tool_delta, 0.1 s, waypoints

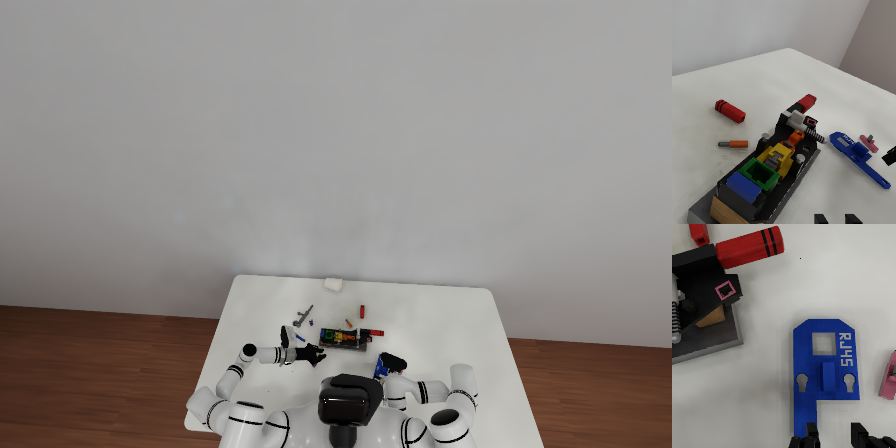R 192 1287 255, 2 95 30, 93 9 -36, 31. L -61 1241 346, 79 59 18, 39 -26 -88, 20. Camera 1338, 0 75 66, 100 0 0

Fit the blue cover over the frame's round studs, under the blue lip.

R524500507499508500501 L500500499500500500499
